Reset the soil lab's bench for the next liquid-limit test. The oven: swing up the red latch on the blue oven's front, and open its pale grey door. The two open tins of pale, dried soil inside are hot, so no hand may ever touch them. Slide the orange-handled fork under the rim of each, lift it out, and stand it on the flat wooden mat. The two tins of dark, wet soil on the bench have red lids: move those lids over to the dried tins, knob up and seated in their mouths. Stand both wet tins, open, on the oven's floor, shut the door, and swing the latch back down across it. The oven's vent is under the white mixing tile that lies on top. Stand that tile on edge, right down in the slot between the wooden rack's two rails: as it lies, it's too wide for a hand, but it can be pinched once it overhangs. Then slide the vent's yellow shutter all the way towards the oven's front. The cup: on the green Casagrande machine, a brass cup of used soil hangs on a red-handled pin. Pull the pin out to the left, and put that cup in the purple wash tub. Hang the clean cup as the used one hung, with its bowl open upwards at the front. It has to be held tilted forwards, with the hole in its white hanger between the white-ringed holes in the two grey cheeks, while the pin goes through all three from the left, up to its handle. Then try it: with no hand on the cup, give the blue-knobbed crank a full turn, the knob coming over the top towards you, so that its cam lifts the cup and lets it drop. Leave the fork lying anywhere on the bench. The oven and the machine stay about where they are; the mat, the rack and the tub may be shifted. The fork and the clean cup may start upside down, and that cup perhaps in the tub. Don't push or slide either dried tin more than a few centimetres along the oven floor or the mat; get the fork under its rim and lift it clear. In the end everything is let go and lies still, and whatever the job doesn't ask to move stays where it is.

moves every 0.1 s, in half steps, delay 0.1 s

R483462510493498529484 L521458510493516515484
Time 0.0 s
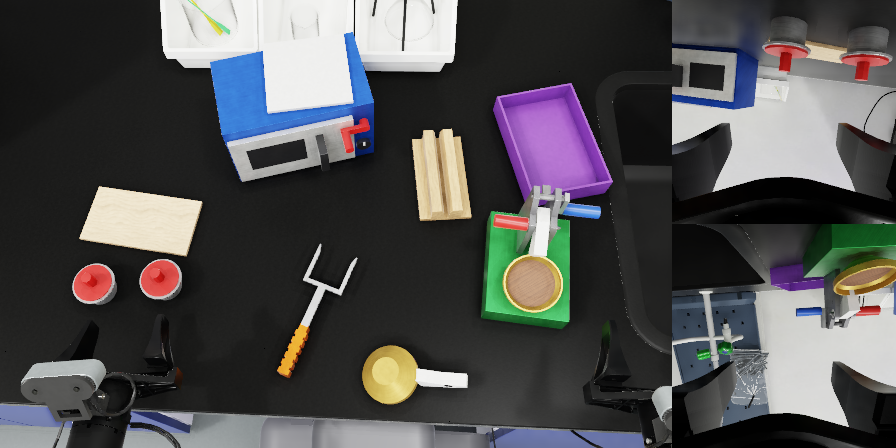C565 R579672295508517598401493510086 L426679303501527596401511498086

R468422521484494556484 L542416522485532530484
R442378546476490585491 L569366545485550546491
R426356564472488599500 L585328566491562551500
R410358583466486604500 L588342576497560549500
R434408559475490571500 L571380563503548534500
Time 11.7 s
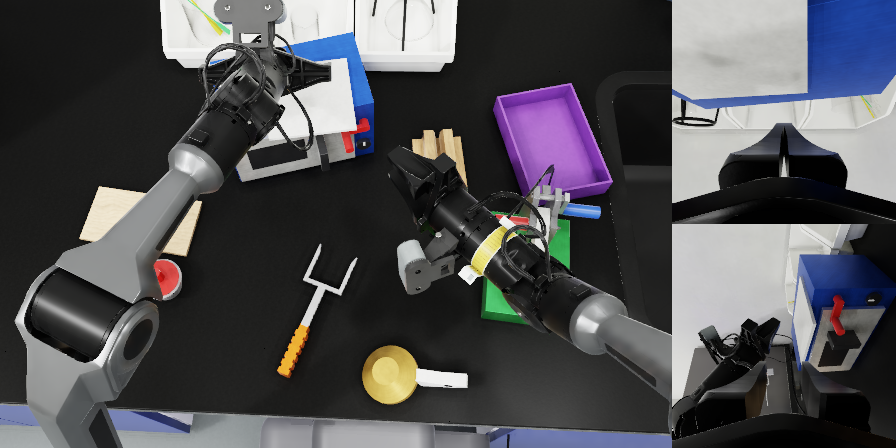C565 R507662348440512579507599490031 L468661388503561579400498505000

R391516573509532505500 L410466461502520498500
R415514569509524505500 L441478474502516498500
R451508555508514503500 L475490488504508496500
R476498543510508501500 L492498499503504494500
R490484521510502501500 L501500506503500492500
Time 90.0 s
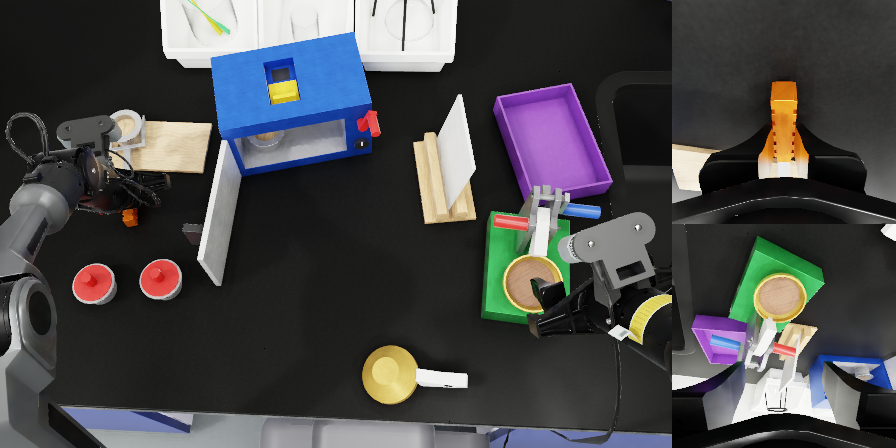C565 R555663308481579559405500470069 L410704358494594534401499485016

L515502414
L516494416
L517450432502502502490
L518408444508502501490
L539378444504508502490
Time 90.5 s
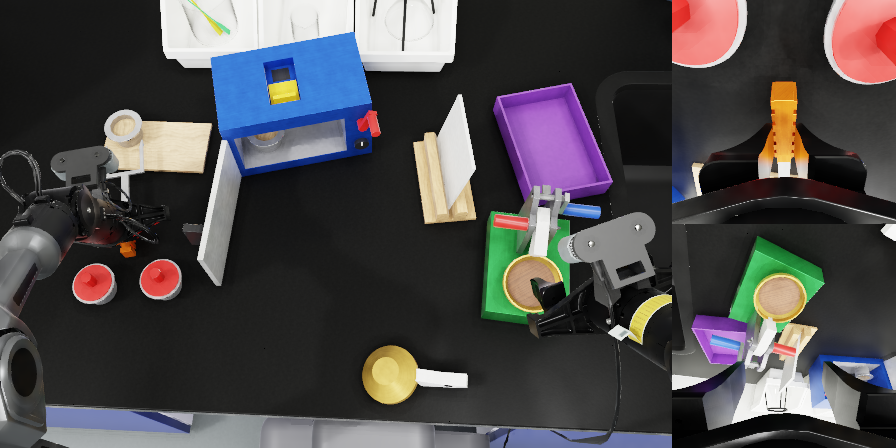C565 R555663308481579559405500470069 L412698345494593537401499485016

L558374436498514500490
L588394437492516499490
L607416443490516499490
L636456452490508501490
L651484461490502503490
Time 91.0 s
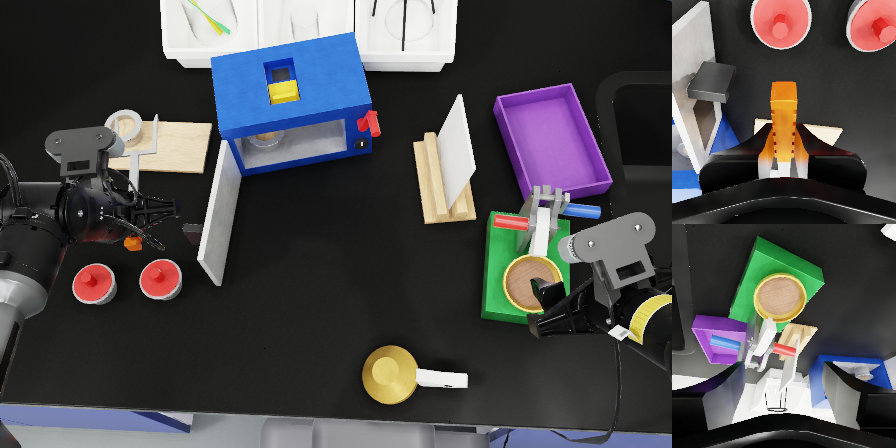C565 R555663308481579559405500470069 L428673336499591542400501494016

L661502466492498505490
L662506472494494505490
L647530479493490507490
L629550485495486509490
L590598499495478509490
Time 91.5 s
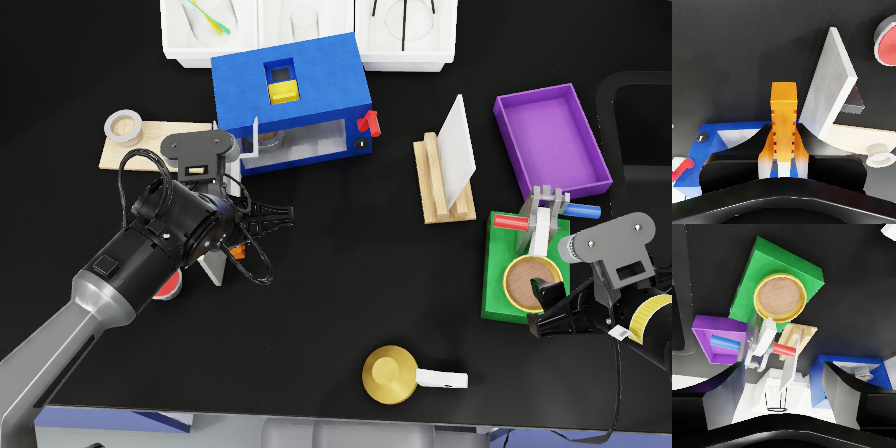C565 R555663308481579559405500470069 L463671331501591541400504495016

L559634510495472511490
L534646519497472510490
L518646516497474510490
L505612510497480510490
L497580506499486512490
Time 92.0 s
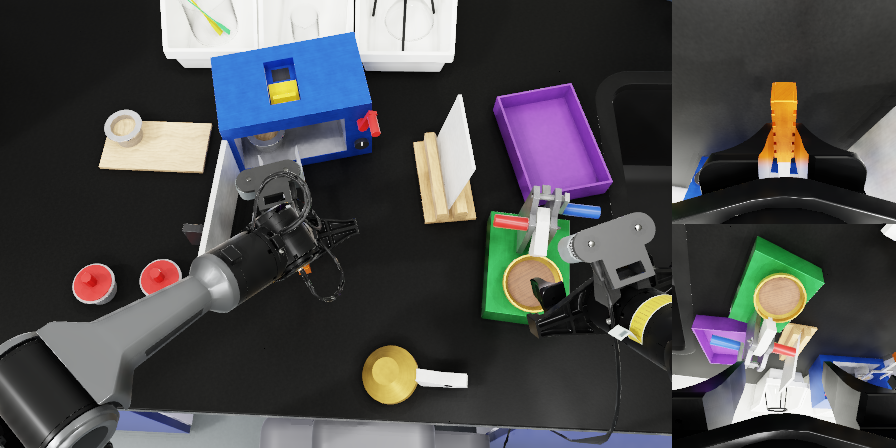C565 R555663308481579559405500470069 L477694334496592539403505477016

L486546499499494514490
L479526496499498514490
L475516492497500514490
L473514491498502516490
L473514491498502516490
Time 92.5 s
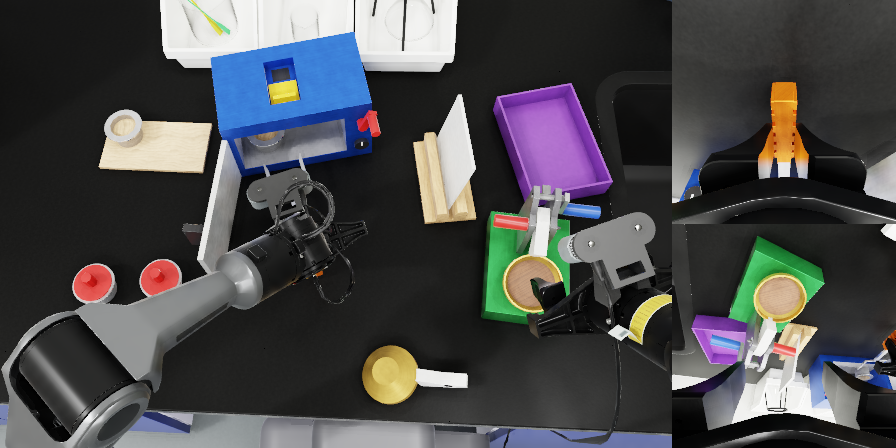C565 R555663308481579559405500470069 L480700335495592539404507473016

L473514491498502516490
L475512490497500514490
L481508492497500510490
L487504493499498506490
L494502497
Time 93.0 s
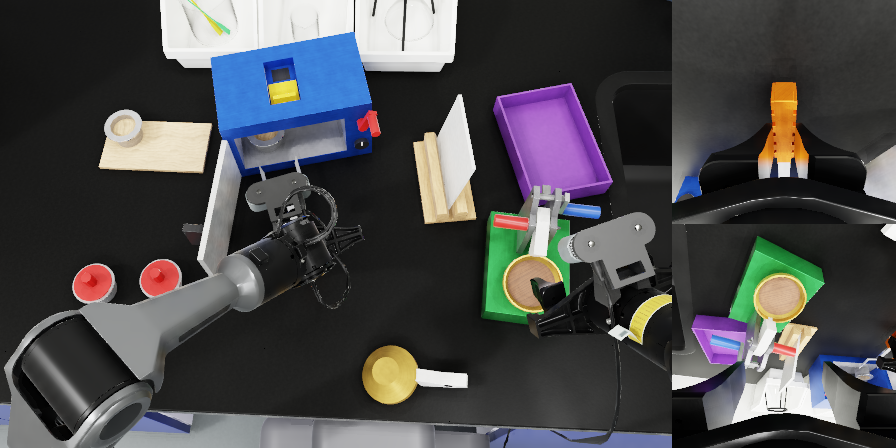C565 R555663308481579559405500470069 L477701334491592539404501474016

hold
hold
hold
L492500525
L485502552
L483498566
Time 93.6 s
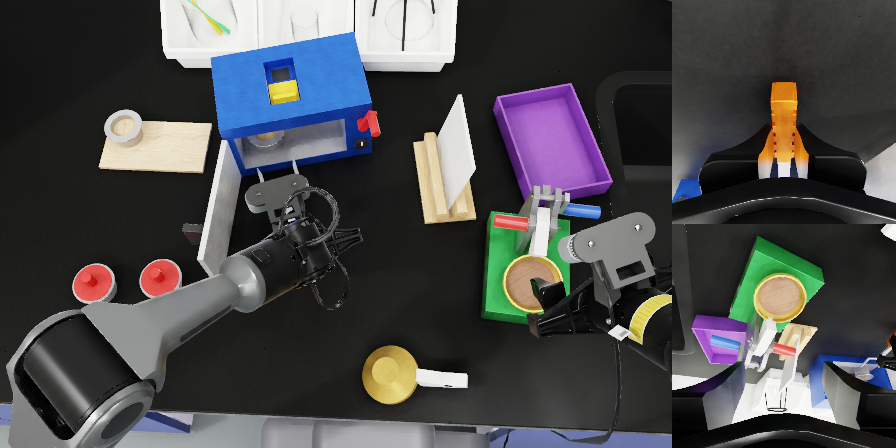C565 R555663308481579559405500470069 L476702335489592538404500473016

L485490570
L491486565503500494490
L492484563503500494490
L492484561503500494490
L492482561505500493490
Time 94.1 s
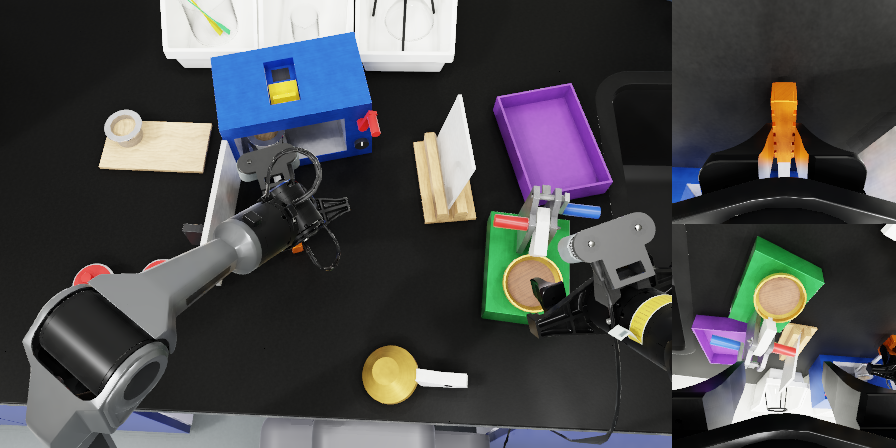C565 R555663308481579559405500470069 L472703347488592538404498473016

L493482555505500493490
L495482549505500493490
L499470534503500494490
L502460520503500494490
L505444512503500494490
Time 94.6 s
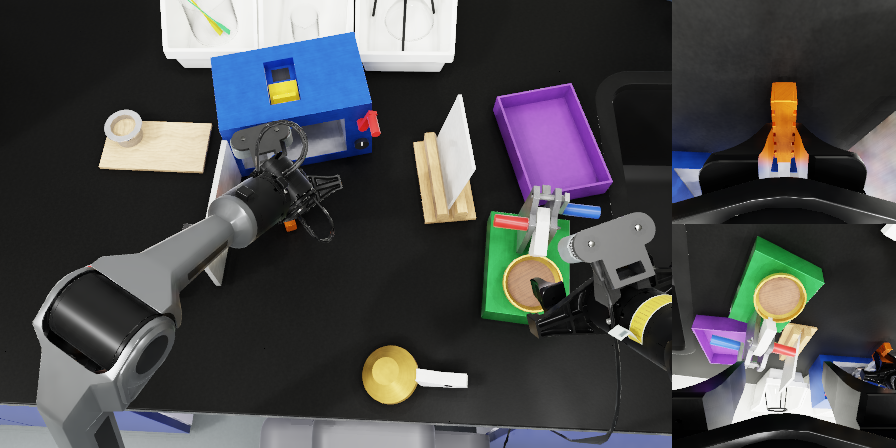C565 R555663308481579559405500470069 L470702355488592538404498473016

L507434509505500493490
L513434489505500493490
L519440468505500493490
L530458437505502493490
L534476414503500494490
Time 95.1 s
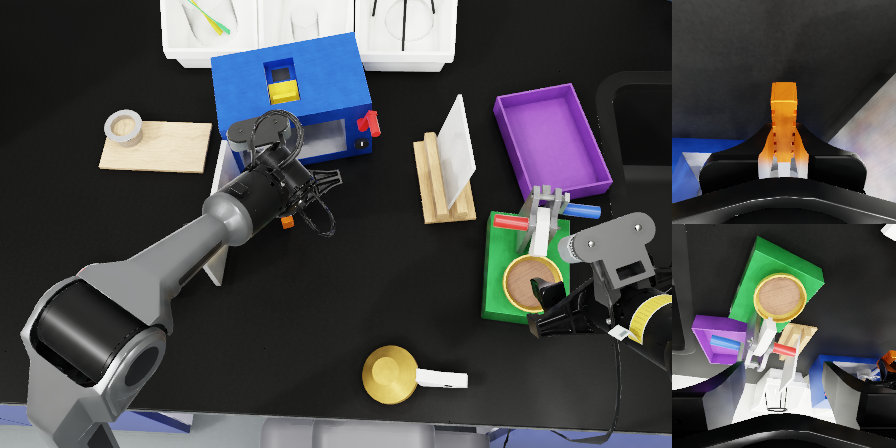C565 R555663308481579559405500470069 L471695351487592537404497474016

L534486402503500494490
L532488402504500496490
L520468422504502496490
L510448441504506496490
L489412473504512498490
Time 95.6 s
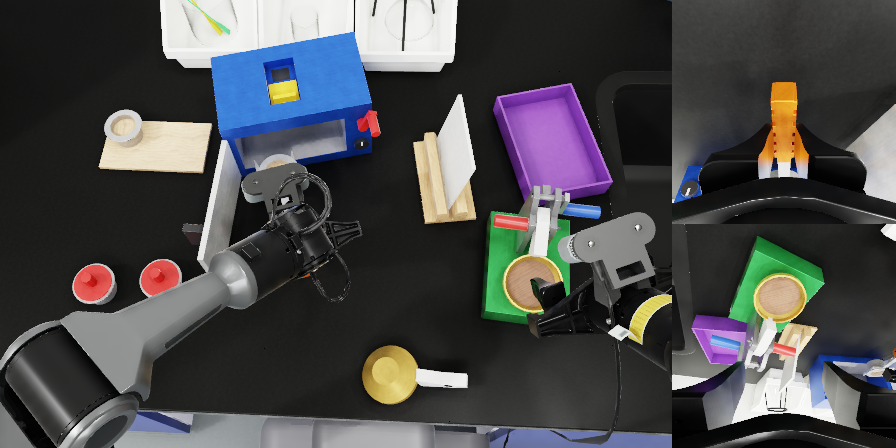C565 R555663308481579559405500470069 L476693332488592537403498475016

L475386494504516498490
L460380506504522498490
L451380515504522498490
L422412522502524498490
L402440526502524498490
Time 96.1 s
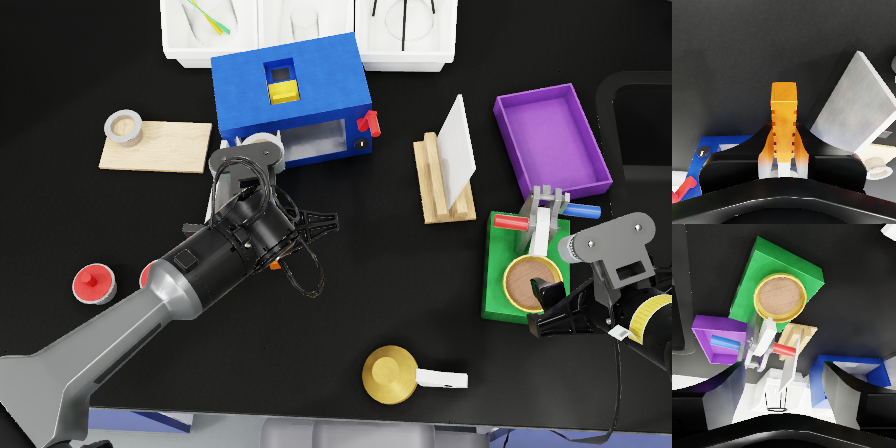C565 R555663308481579559405500470069 L469674330491592539401497486016

L380466530504524496490
L370482531504524496490
L371488535506526495490
L373488541507528493490
L391496551511526493490
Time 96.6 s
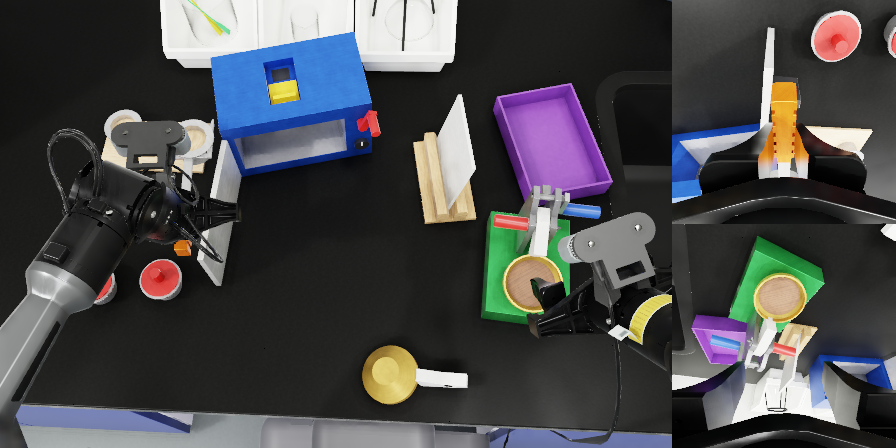C565 R555663308481579559405500470069 L441669333496594535400496500016

L404506562513524493490
L434526581513520493490
L454546599513518493490
L471556611515514492490
L478556619519510492490
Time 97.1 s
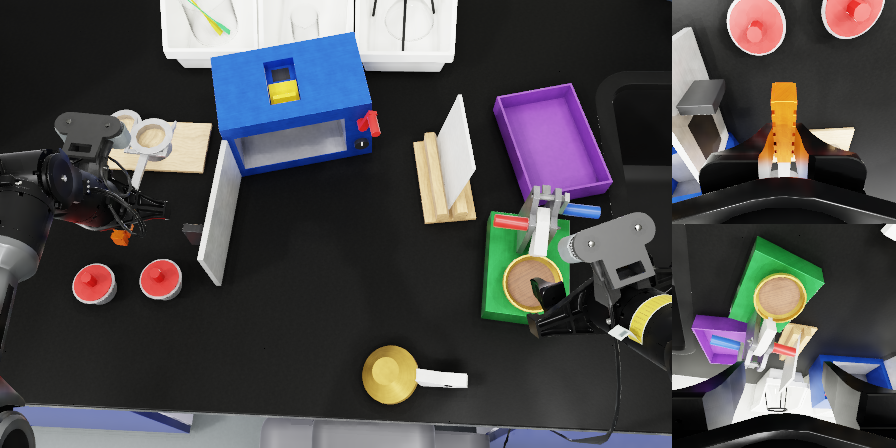C565 R555663308481579559405500470069 L422677340502595532401497515016

L483554606519506492490
L487554592519502492490
L492548575519498494490
L495542565519496494490
L497526551519494494490
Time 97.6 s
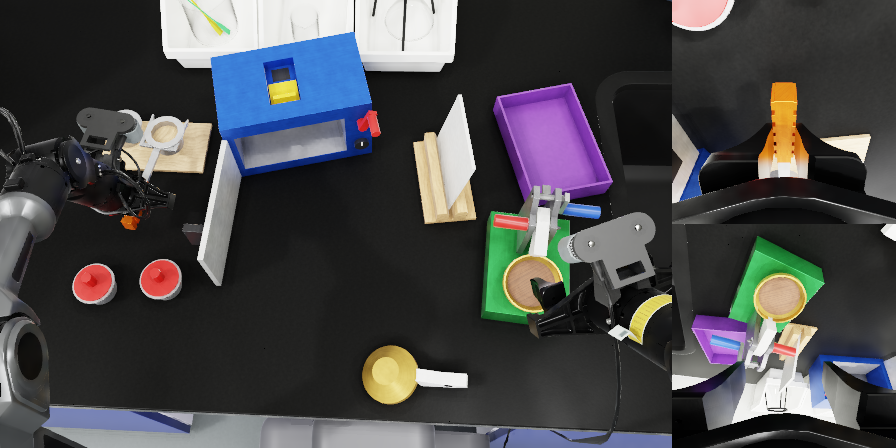C565 R555663308481579559405500470069 L418693353505595531402498522016

L498514540517492492490
L499496534517492492490
L499484534517492492490
L499480532518492494490
L499478530518492494490
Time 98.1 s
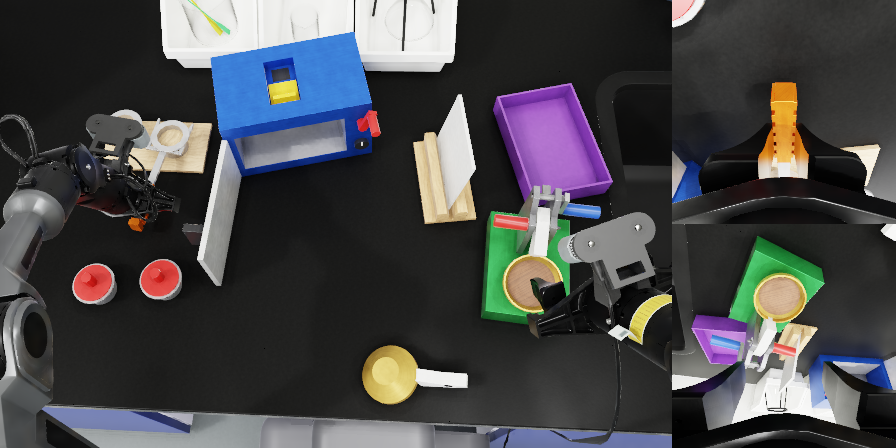C565 R555663308481579559405500470069 L418699355505595532403498523016

L499478530518492494490
L499478530515492492490
L500480524514494495490
L500484518510496497490
L499486512508498499490
